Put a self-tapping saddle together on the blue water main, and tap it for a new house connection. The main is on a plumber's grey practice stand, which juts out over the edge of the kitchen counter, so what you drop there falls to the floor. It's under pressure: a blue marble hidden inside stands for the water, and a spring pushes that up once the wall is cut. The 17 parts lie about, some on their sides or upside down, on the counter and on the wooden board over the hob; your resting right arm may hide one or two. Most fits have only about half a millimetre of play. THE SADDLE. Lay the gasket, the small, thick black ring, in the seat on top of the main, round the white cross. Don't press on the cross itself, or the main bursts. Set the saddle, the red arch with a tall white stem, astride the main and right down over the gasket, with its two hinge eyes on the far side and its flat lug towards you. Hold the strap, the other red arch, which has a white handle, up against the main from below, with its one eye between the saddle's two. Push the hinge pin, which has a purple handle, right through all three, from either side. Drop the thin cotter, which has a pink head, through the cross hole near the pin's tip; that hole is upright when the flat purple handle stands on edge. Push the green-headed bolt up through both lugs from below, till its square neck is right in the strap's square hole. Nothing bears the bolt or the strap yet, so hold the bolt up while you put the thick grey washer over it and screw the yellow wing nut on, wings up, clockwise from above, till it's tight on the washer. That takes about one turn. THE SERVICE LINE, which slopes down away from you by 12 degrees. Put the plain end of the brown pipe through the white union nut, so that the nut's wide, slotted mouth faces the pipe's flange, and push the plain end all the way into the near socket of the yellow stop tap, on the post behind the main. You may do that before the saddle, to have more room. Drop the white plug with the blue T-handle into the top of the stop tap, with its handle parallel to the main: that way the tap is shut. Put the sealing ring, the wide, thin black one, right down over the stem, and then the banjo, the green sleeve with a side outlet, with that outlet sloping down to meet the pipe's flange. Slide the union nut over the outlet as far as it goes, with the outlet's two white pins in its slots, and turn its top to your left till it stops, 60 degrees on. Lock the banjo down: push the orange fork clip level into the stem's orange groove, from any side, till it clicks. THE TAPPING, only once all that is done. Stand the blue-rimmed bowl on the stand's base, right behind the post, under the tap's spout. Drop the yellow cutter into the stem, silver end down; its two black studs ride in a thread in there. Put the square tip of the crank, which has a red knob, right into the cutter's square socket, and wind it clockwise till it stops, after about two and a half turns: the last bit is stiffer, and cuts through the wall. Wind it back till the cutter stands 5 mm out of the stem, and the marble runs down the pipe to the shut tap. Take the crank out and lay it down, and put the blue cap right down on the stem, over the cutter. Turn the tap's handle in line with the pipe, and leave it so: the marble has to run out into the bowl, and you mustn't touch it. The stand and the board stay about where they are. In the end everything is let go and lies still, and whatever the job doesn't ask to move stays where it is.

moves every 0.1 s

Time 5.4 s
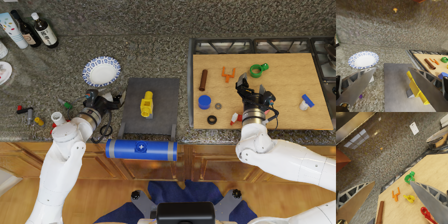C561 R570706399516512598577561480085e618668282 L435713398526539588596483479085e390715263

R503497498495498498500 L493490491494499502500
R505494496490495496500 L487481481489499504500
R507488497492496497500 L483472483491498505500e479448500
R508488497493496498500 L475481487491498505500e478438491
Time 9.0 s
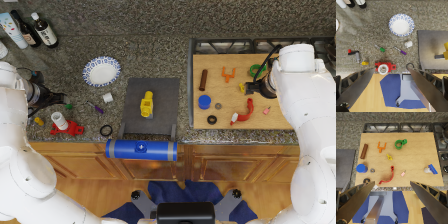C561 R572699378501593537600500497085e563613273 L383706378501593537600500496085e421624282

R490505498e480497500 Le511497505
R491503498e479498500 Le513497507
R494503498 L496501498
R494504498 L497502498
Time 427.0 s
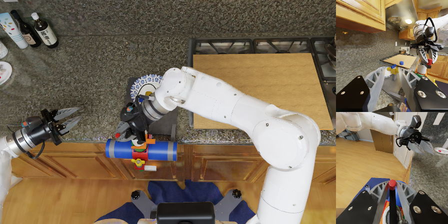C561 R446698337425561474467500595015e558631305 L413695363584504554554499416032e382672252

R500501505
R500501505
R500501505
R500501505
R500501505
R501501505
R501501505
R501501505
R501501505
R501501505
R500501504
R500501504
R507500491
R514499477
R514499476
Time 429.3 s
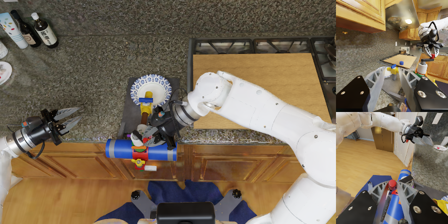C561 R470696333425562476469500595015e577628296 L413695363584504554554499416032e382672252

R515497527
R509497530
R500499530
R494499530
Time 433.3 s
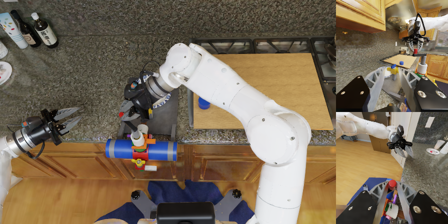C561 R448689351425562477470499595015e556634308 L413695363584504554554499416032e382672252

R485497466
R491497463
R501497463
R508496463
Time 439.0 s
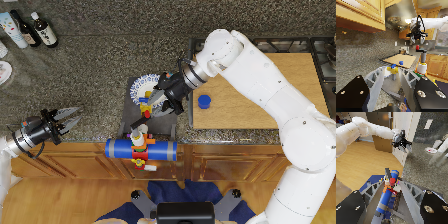C561 R477679353425561474468500595034e572632304 L413695363584504554554499416032e382672252

R513489506
R504496504
hold
hold
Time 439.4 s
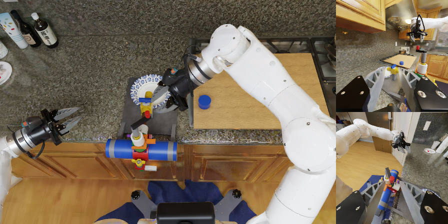C561 R479677354425561475468500595034e573632303 L413695363584504554554499416032e382672252

hold
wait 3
R510510506500504501535 L507496500501499506506
R519520513500508504535 L513492501501499511506
R524524515500509505523 L517487500502500512500
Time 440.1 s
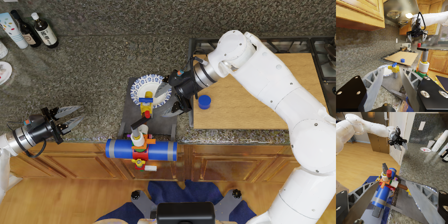C561 R483682358422559481475498597067e578634302 L416693363583512555555505417038e383667249

R524524514500509505505 L518487501502500512500
R523524514500509505500 L518488500502499512500
R523523514500508505500 L518487500502499512500
R523523514500508505500 L518489500501500512500
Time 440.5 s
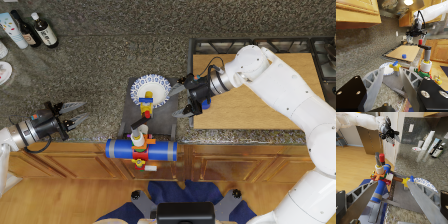C561 R492691364416554491487496599069e588638300 L422689364578526557555516418038e386659245

R523524515500509505500 L519488501501500513500
R523524514499509505500 L518488501502499513500
R523524514499509505500 L518488500502500512500
R523525515500509505500 L518489500501500512500
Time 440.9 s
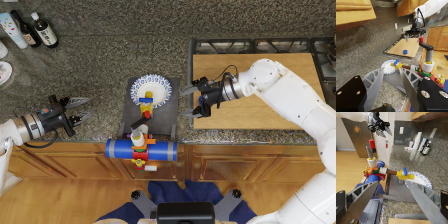C561 R501701370412548502500496600069e595644299 L428685364571538559552527419038e389651241

R523524515500508505500 L517489501501499513500
R523524514500508505500 L518489501502499513500
R523524515500509505500 L519489500502500513500
R522524514500509505500 L518490500501500512500
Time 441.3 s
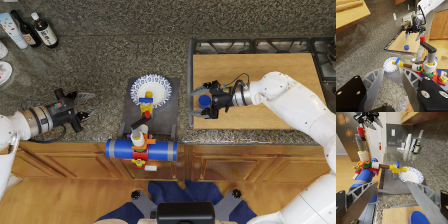C561 R510711377410542512512496599069e601650298 L434681365562550561547538420038e394644239

R523524515500509505500 L517489501501500513500
R523525515500509505500 L517489501502499513500
R524525516500509505500 L518489501502499513500
R524524515500509505500 L517491499501500513500
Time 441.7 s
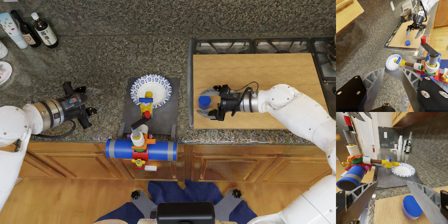C561 R519720383410536523524497597069e605657298 L440676366551559563541547422038e400636238

R524524516500510505500 L517490500501500513500e514484500
R524524516500509505500 L516489500501500513500
R524524516500509505500 L517489499501500513500
R524524517500510505500 L516489499501500513500
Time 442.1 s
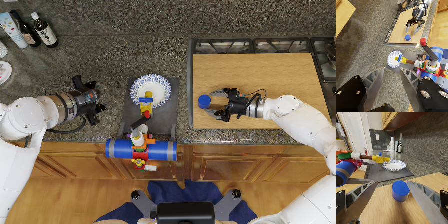C561 R528730389411529535536499593069e607664299 L446672366539567564532555423038e408629238

R523523516500509505500 L516490499501500512500
R514513509500505503500 L518488498501500515500
R505504504 L520486497501500518500
R500497502 L522485495500500519500
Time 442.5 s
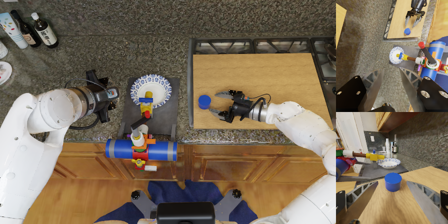C561 R532735392412527540542500591069e607668300 L453667364522574564520561423038e419621238

R500497501 L521485494500500518500
R500498501 L520485492500501518500e532486502
R500498501 L518485490499501518500e532488502
R500498501 L518485487498501518500
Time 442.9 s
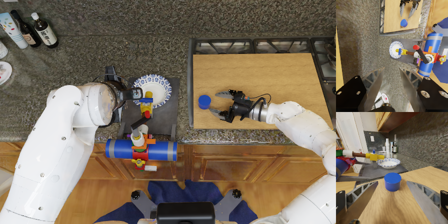C561 R533735392412527540542500591069e607668300 L460662360502578562504562422038e434615238

R499497500 L517485485497502518500
R499497500 L515486480496503518500
R499498500 L513486476495503517500
L510490475494504516500
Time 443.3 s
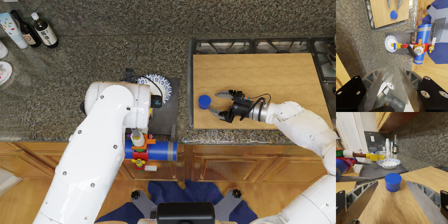C561 R532735392412527540541500591069e607668300 L465657351484581556486554417038e447613237

L508493476494506515500
L506499479493508514500
L505503482494509513500
L503509486494510511500
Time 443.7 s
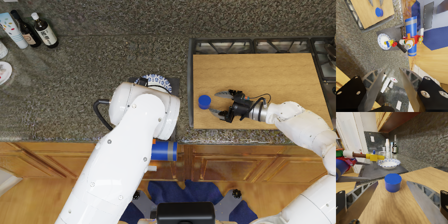C561 R532735392412526540542500591069e608668300 L467658343474582551467542415038e452613236

L502513488493511511500
L500517490493513510500
L500519492493514509500e501502494
L499522495493514508500e501502494
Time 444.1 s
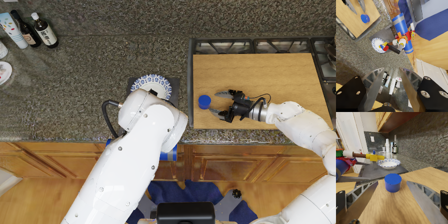C561 R532735392412526540542500591069e608668300 L467664340472583548446528421038e451613235

L497523497493514508500
L495526498493515507500
L497528499493516507500
L497529499492516507500
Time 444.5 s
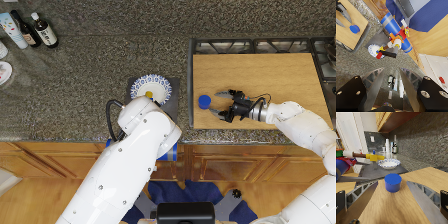C561 R532735392412526540542500591069e608668300 L465674340474585546427514433038e448613235

L497529499492517507500
L497527499493515506500e493500503
L498524499494513505500e497500502
L496519500495510504500
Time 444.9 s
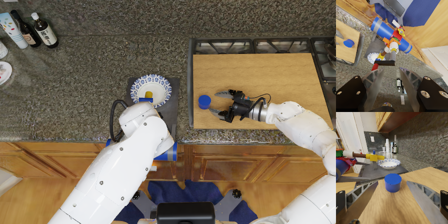C561 R532735392412526540542500591069e608668300 L465684340476587543414502449038e445613237

L498511499497505502500
L498509499498504501500
L499509500498505502500
L499510500497505502500
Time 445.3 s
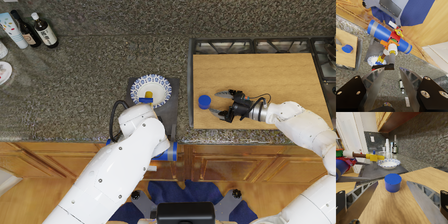C561 R532735392412526540542500591069e608668300 L464687340477588542411498455038e443613238

L499509500498505502500
L499508500498505502500
L499509499497504502500
L500508500498504501500
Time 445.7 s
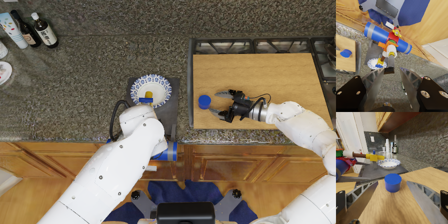C561 R532735392412526540542500591069e608668300 L463690340477588541408495460038e441613240

L500505500
L500502499
hold
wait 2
L499507502
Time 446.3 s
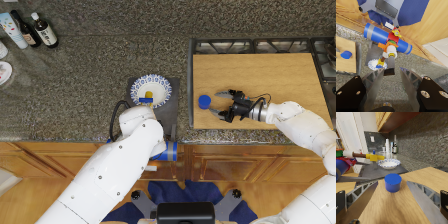C561 R532735392412526540542500591069e608668300 L463691340478588541408494462038e441613240

L498512505
L498512503
L498509503500501500500
L498509503
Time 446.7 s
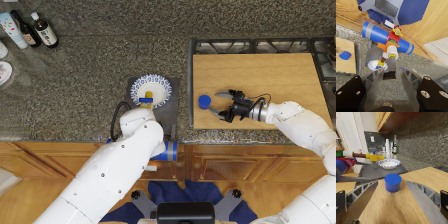C561 R532735392412526540542500591069e608668300 L463695342478588542407494463038e440612241

L498509502
L498507502
L498507503
L498507503
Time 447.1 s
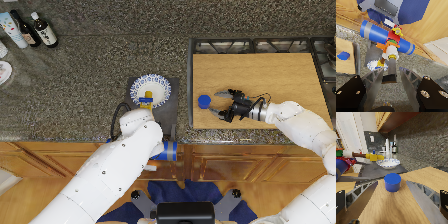C561 R532735392412526540542500591069e608668300 L462698343478588542407495463038e440612243

L498508502
L498505502
L498503500
hold
